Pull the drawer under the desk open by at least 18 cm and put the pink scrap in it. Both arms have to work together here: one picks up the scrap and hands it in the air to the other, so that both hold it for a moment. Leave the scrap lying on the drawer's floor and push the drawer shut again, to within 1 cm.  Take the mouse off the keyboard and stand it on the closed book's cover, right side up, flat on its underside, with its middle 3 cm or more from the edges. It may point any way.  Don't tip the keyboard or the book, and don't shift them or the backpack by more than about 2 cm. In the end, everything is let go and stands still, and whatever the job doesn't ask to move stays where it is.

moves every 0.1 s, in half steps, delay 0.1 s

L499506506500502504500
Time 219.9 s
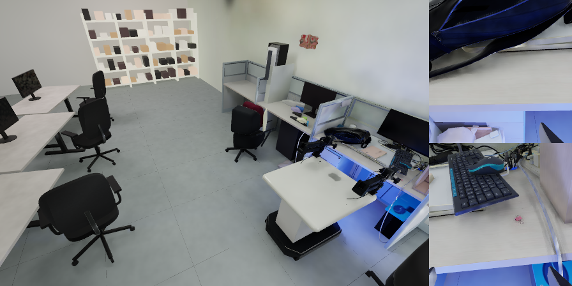C533 R913816606586524544541515410088 L840821744580529553553509415088

L499512511502504510500
L503520515503512515500
L505522521506516519500
L504528527508522524500
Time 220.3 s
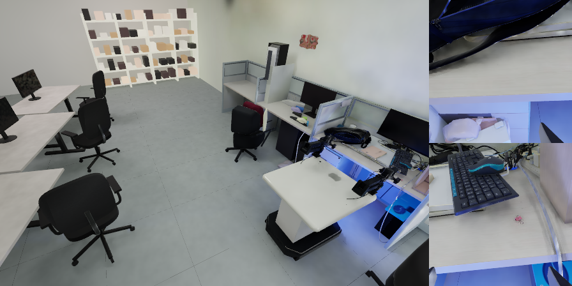C533 R913816606586524544541515410088 L839826749577539551550514414088

L506530532510526530500
L509528536513528531500
L510526539516528530500
L507530539517528529500
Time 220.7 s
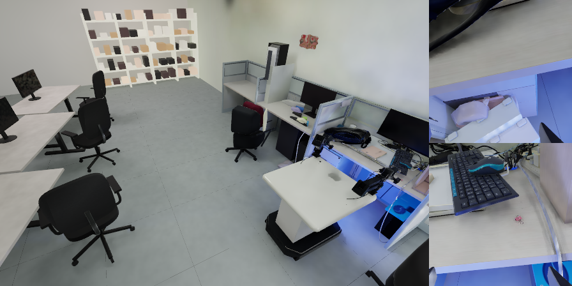C533 R913816606586524544541515410088 L838835756572555542534525409088

L505534538517528529500
L505536534519528525500
L504538531521528524500
L505540530522530522500
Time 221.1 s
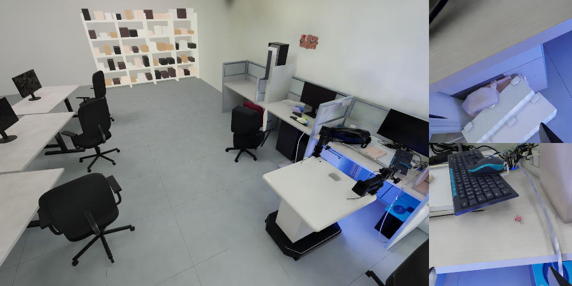C533 R913816606586524544541515410088 L837844763566566536514537408088

L503542529523530521500
L503546526527530518500
L502546523529532514500
R524510505496496504492 L503544521530532511500
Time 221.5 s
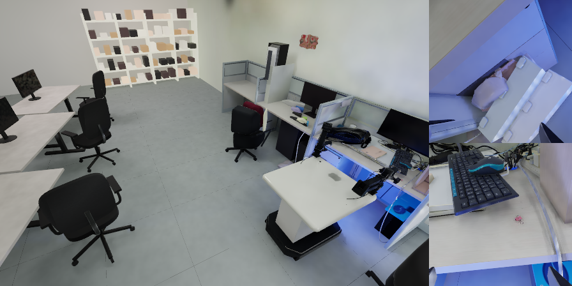C533 R913816606586524544541515410088 L836854768562571535493549413088

R547522513489494508492 L504546518531534509500
R561514517489490504488 L505546516532536507500
R564502519490488497492 L503546515535536506500
R567498518491488495489 L503546515535536506500
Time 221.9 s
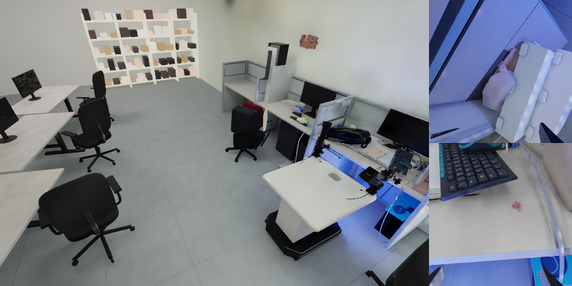C533 R922824608581538545544512411074 L835865771563570534472561426088

R564504519490490497492 L503546515535536506500
R563510518491490500489 L503548513532536507500
R563514516490490502492 L502548510532536507500
R562520516490490502489 L504550509530534506500
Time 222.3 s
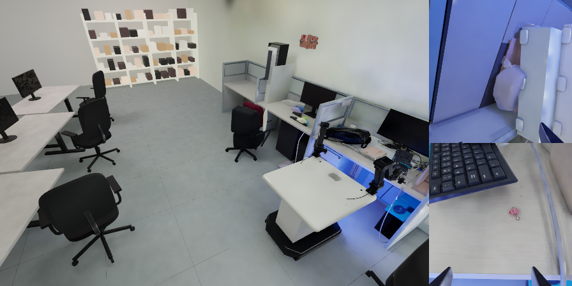C533 R933828611576545547549508413060 L835876775565567535455572447088

R559524516489492504492 L506548510530534506500
R557526516489492504489 L523544516529528501500
R558528514489492504493 L541542521525524495500
R550528512492492503490 L558534523518516487500
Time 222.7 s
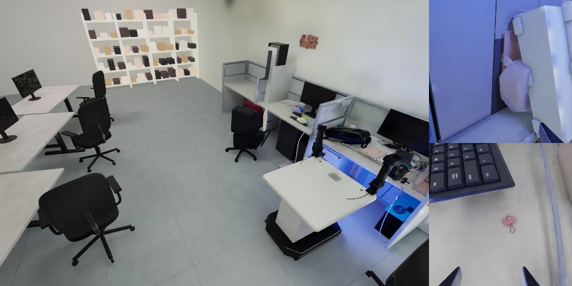C533 R945834614572551547553504415046 L839886780569563536446578468088

R542526510494494504493 L565524522513510484500
R536522509495494502500 L563520521509504482500
R536520509495494502492 L562518524506502483500
R533522510494494504492 L562518527505500482500
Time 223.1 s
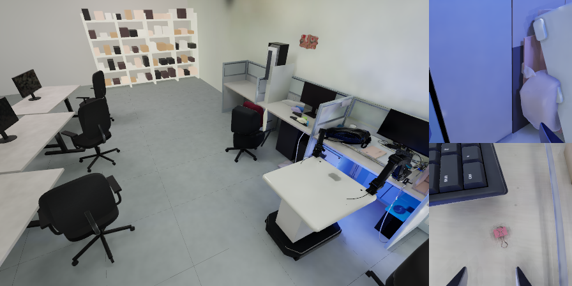C533 R952840616569555547556502417036 L851891785577552538453585478088

R531522509493496505500 L561516526504500484500
R520518505496496504500 L540512514501500489500
R506510501 L532508512502498492500
L534506513501500494500
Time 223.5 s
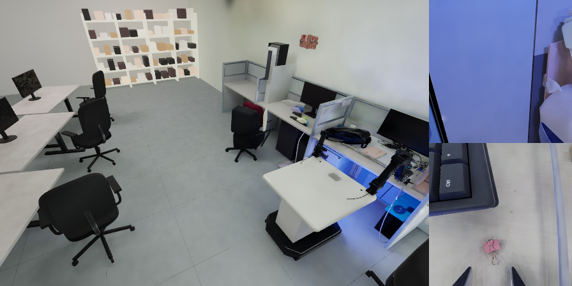C533 R957843617567558547557501418032 L860894790580544540460590481088

L533504510501500494500
L526506506
L518506505497500496500
L514504503
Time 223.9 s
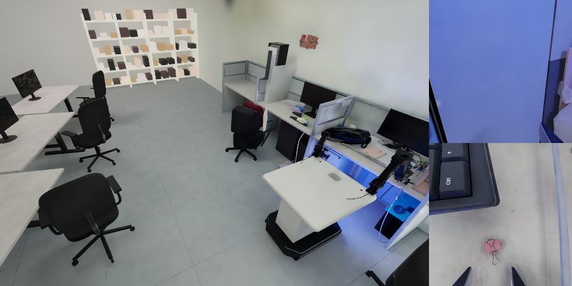C533 R957843617567558547558501418032 L866894793582541540463591483088

L513506500499500497500
L513506500
L513504500
L513504502499500497500
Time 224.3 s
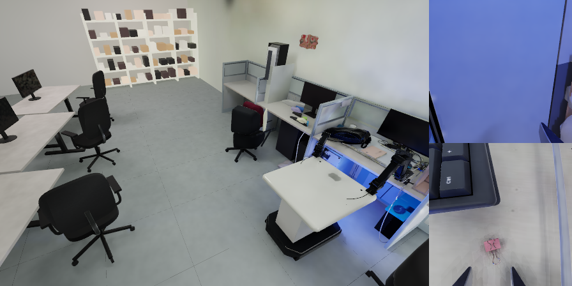C533 R957843617566558547558501418032 L869894794582539541464592484088

L507504499
L502504496
L502500496
L500500496
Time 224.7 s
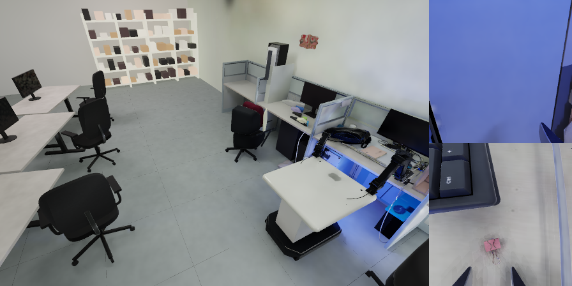C533 R957843617566558547558501418032 L869895794583539541465592483088

L500500496
L500500496
L502500496
L502500496
L500500496
L500500496
L500500496
L500500496
L502500496
L502500496
L500500496
L500500496
L500500496
L502500496
L502500496
L500500496
L500500496
L500500496
L500500496
L502500496
L502500496
L500500496
L500500496
L500500496
L500500496
R506504505 L505500498
R512510511 L509500500500502496500
R516514513 L512502499
R518512514 L511502496498502495500
R513506509 L509500496
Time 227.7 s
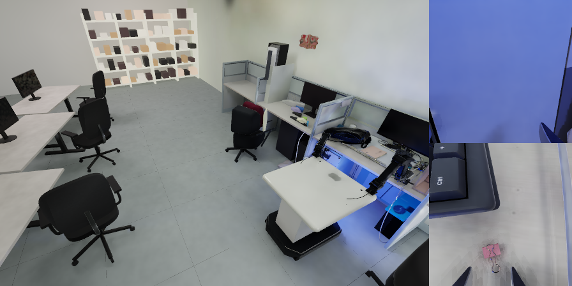C533 R959845619565559548558501419032 L871895795583537541467593484088

R510504507 L506500496
R512506508 L508500497500502496500
R513506509 L508500497
R509504505 L505500494
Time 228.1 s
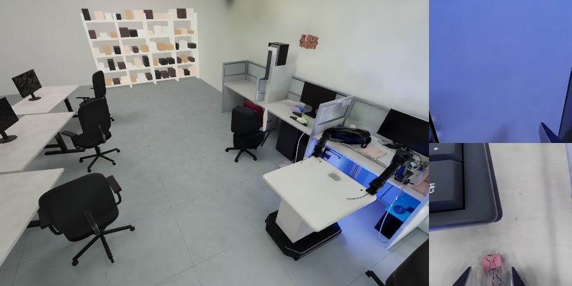C533 R961847620565558548559501419032 L872896796584535541468594484088

R507504504 L508498497
R509508505 L510498498500502496500
R509508505 L508500497
R505502503 L504502496
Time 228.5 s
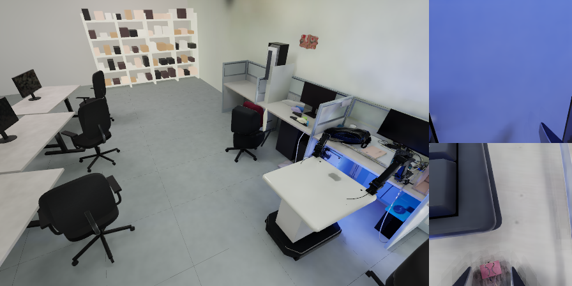C533 R962848621566558548559501419032 L873895796585534541470594485088

L503500495
L500500496
L500498496
L502498496
L502498496
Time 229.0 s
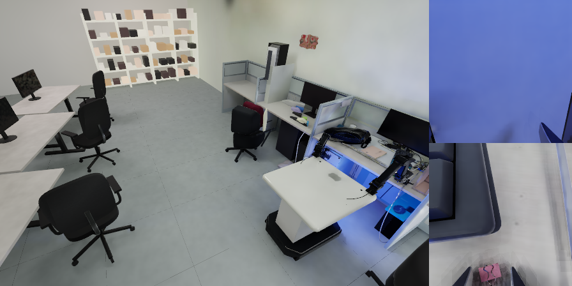C533 R962848621566558548558501419032 L873896796585534541470594485088

L502498496
L502498496
L502498496
L502498496
L502498496
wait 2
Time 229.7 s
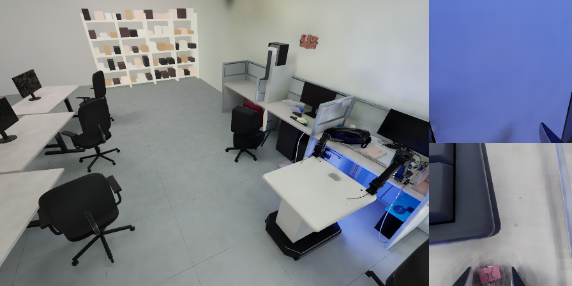C533 R962848621566558548558501418032 L874895796585534541470594485088

hold
hold
R500502500500502500488
R500502500500502500488 L502500501
R498502499500500500485
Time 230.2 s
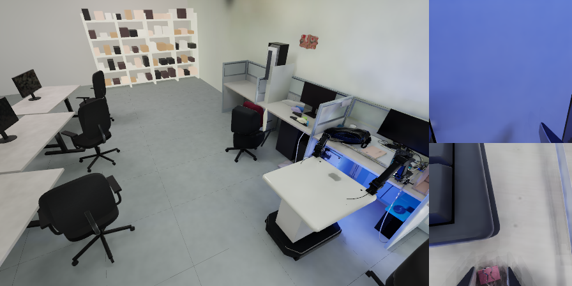C533 R962848621567558547557500418021 L874895796585533541470594485088

R498500499500500500490 L502500501501500498500
R498500499500500500489 L504502502
R498500499500500500490 L505502503
R498500499500500500490 L505504503
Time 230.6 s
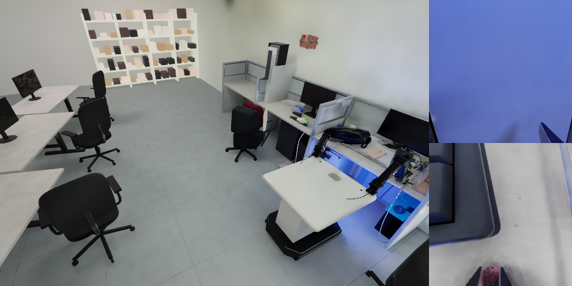C533 R962848621567558547557500418016 L875895796586532541471595486088

L505504503
L507506504
L508506506500498500500
L506506505
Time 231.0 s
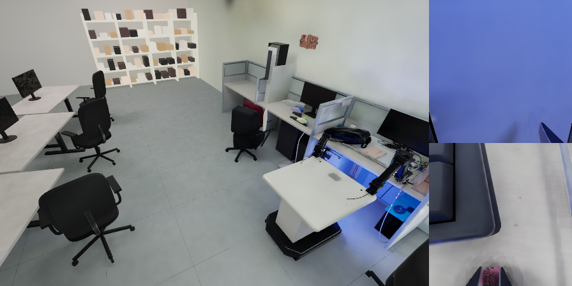C533 R962848621567557547557500418016 L875895796586532541472595486088

L506504505
L506504505
L506504505
L507504504
L507504504
L506504505
L506504505
L501504503498498504500
L496504500496498507500
L492502498495498509500
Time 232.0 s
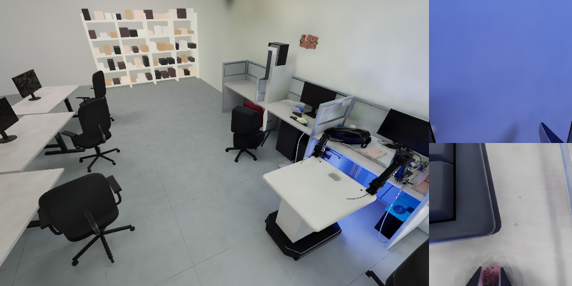C533 R962848621567558547557500418016 L875896795585533540471594484088

L489498499498498508500
L485500499498498508500
L484502501498498508500
L491500504
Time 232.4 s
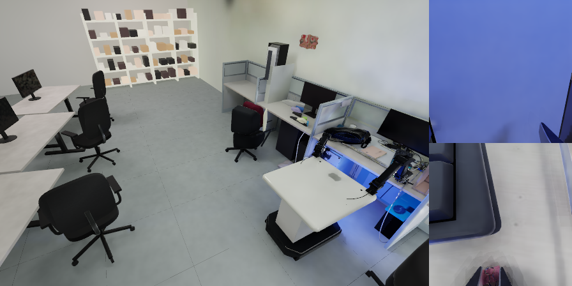C533 R962848621567558547557500418016 L873895794584537539467593482088

L497500505502498501500
L502500505
L502500505504498497500
L499504502
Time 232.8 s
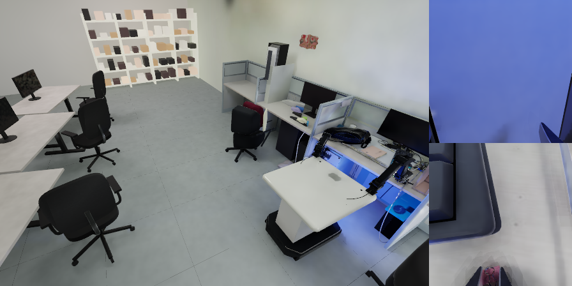C533 R962848621567558547557500418016 L873895795584536540468593484088

L499504502
L500504504501498498500
L500504504
L499504502501498498500
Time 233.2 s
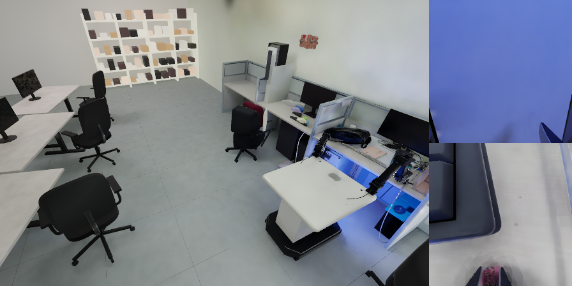C533 R962848621567558547557500418016 L874895795585535540469594484088

hold
hold
L499504502
L497504501
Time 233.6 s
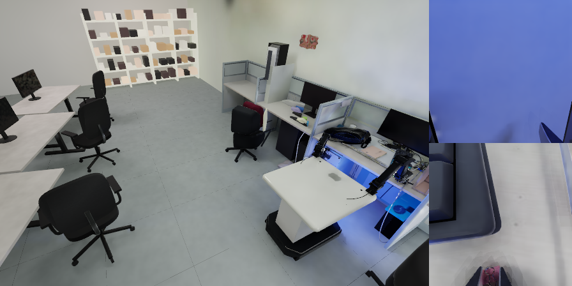C533 R962848621567558547557500418016 L874895795585534540470594485088

L497502501
L496502503
L498502504
hold
L496502503
L497502501
L497502501
L498502504
L498502504
hold
L497502501
L497502501
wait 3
L499502502501500498500
hold
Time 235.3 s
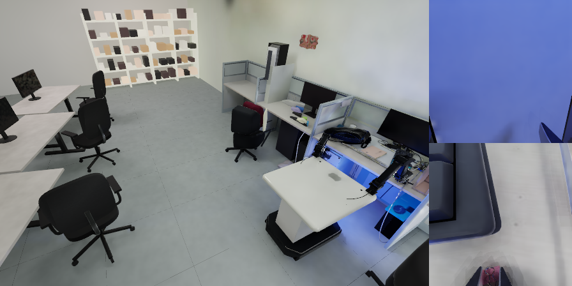C533 R962848621567558547557500418016 L874895795585534541470594485088

L502502501
hold
L504502502
L504502502
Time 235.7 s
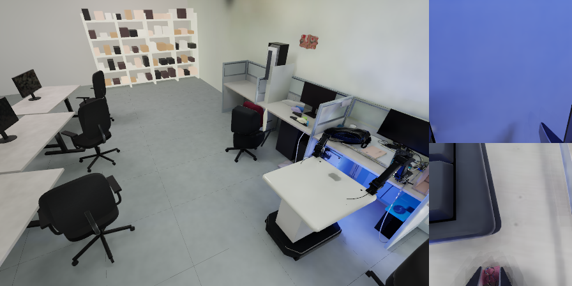C533 R962848621567558547557500418016 L874895796585533541471594485088

L506504501501500498500
L506504501
L506502501
L507500504
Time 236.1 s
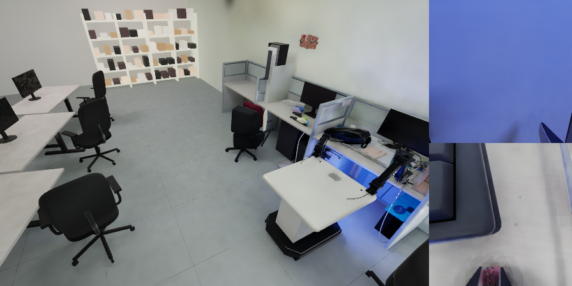C533 R962848621567558547557500418016 L875896796585532541471595485088

L504502502
hold
hold
hold
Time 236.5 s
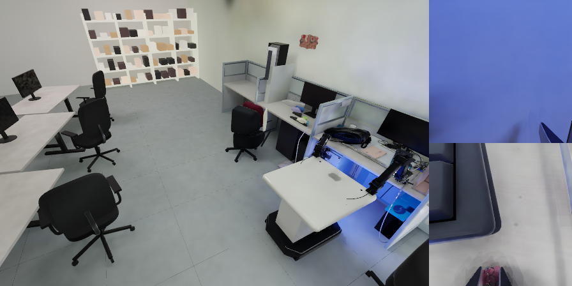C533 R962848621567558547557500418016 L876896796585532541471595485088

L496516494493500505500
L492534489485500512500
L483554480478500518500
L474576471469500525500
L466574469469498525500
L460574464470498528500
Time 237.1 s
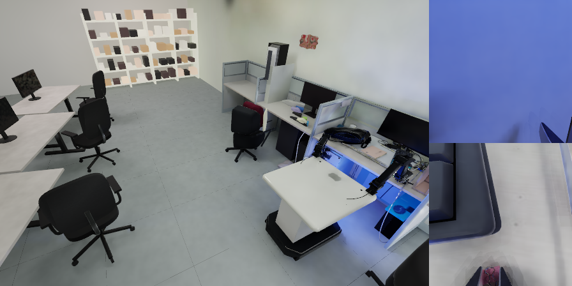C533 R962848621567558547557500418016 L875896796586533539471594484089

L455574461469496529500
L448576456469498529500
L436576450469498529500
L427574445469498529500
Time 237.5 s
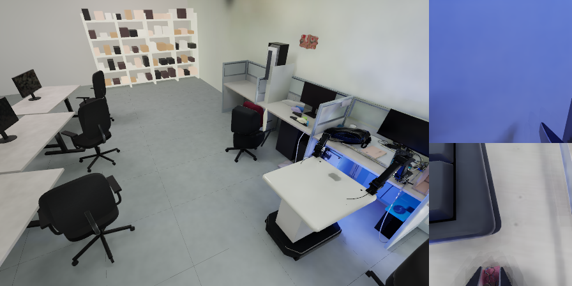C533 R962848621567558547557500418016 L873896795585537538467593482089

R493496496 L423574441469496531500
R486490493 L423574441469496531500
R479484492 L423572439467498530500
R478476491 L422572438467498530500
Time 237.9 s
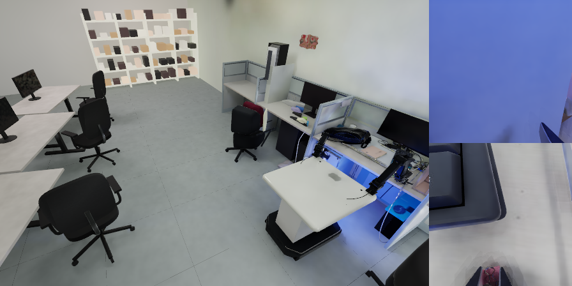C533 R959847620566559547557501418016 L866896792583541537464591480089

R472472488 L442550455478498522500
R469470486 L467528472488498514500
R468470488 L491508491497498505500
R469470491 L508486506506498496500
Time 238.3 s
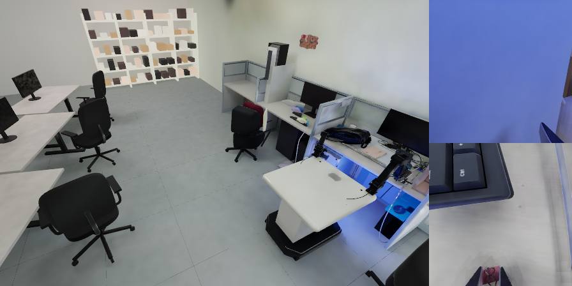C533 R953842618567558546557501418016 L862896790582544538462590479089

R479480494 L510484507506498496500
R492490498 L524486514
L536492518501500503500
R502496501 L528522512493500510500
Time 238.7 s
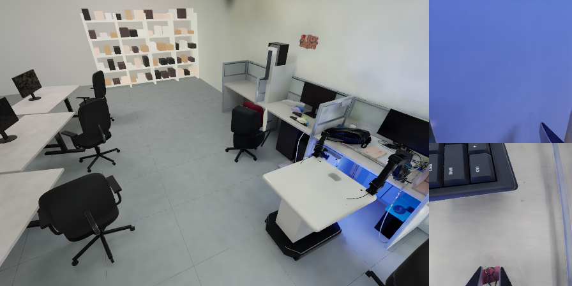C533 R950840617567559546557501418016 L866894792582542539463591481089

R504496502 L515554501485500517500
R504494502 L478552482481498520500
R504494502 L450534466483500520500
R503496504 L432528457483500520500
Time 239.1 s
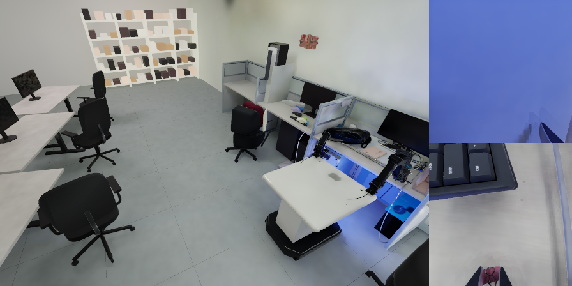C533 R950840617566559546557501418016 L867898791578550537456587476089

R503494504 L423534452480500521500
R504494502 L419534448480500521500
R504494502 L414534445481500524500
R503494504 L430534453483498520500
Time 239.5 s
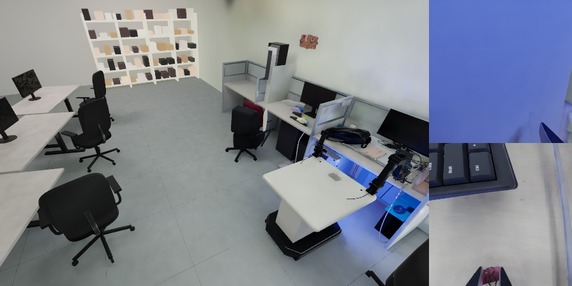C533 R950840617566559546557501418016 L855898786575556534450583474089

R503494504 L428534452481498520500
R504494502 L420532446481498520500
R504494502 L418532445481498520500
R504496502 L416530444482498518500
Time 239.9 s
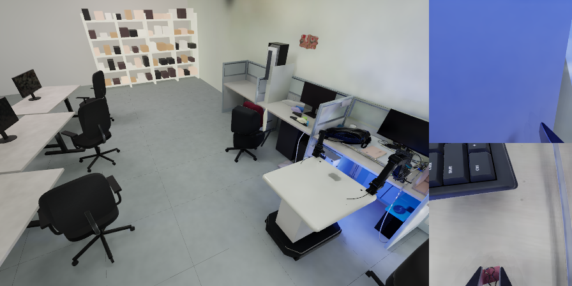C533 R950840617566559546557501418016 L845898781573560532447580472089

R503494504 L415528441482498518500
R504494502 L421528444482496518500
R504494502 L422526442483496516500
R503494504 L423524443483498516500
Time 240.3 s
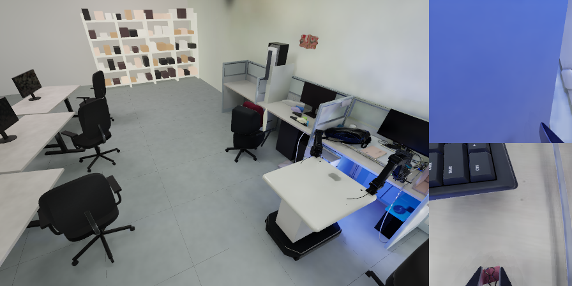C533 R950840617566559546557501418016 L834898776571563531444578472089

R503494504 L426522442481498515500
R504494502 L449522454483498512500
R504494502 L458522459486498511500
R504494502 L458520459486498511500
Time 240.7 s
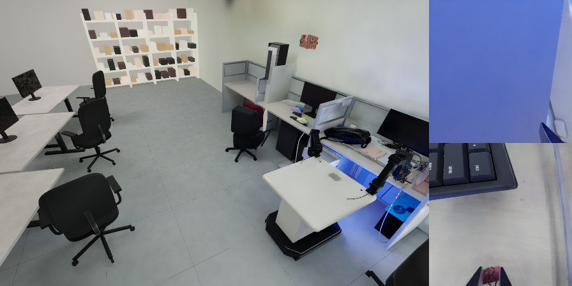C533 R950840617566559546557501418015 L826898771570565530442576471089

R504494502 L457520456484496510500
R503494504 L463520459484496510500
R503494504 L470518462484498510500
R504494502 L473518464484498510500
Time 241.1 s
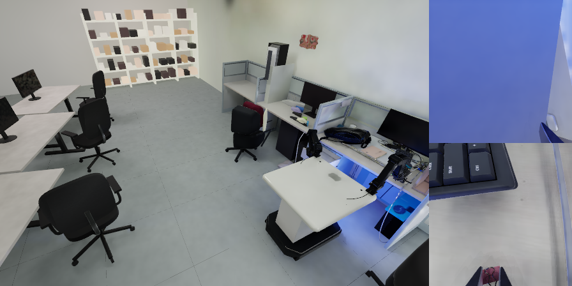C533 R950840617566559546557501418015 L821898769569565530442576470089

R504494502 L473518464484496510500
R504494502 L474518462485496508500
R503494504 L473516464485496508500
R503494504 L479516467485498508500
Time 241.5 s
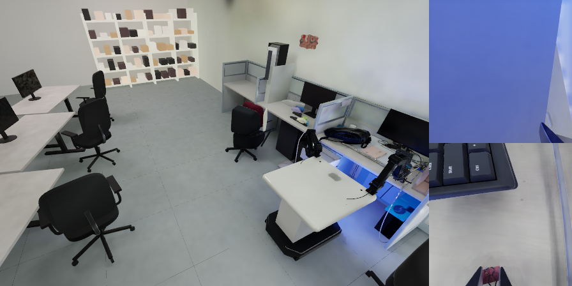C533 R950840617566559546557501418015 L818898768569566530442575469089

R504494502 L484518470485498508500
R504494502 L489518472485498508500
R503494504 L489516472485498508500
R503494504 L489518472485498508500
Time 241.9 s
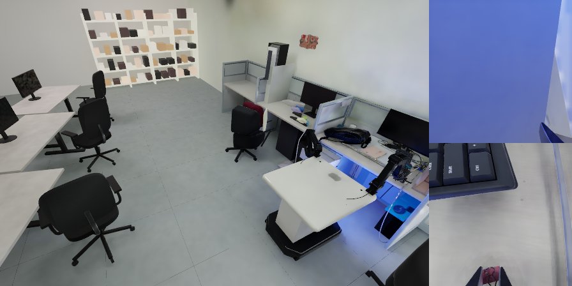C533 R950840617566559546557501418015 L818898767569566529441575469089

R504494502 L489518472487498509500
R504494502 L489518472487498507500
R504494502 L489516472487498507500
R504494502 L489516472485496508500
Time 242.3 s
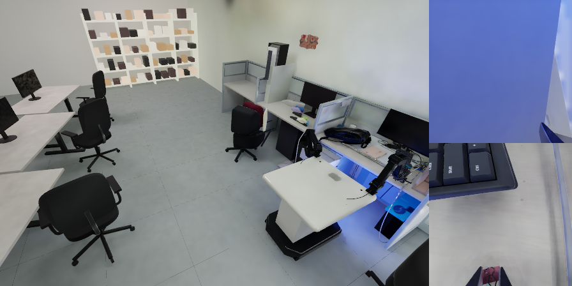C533 R950840617566559546557501418015 L818898767569566530441575470089

R503494504 L491516473485496508500
R503494504 L490518470485496508500
R504494502 L489516472486498506500
R504494502 L491516473486498506500
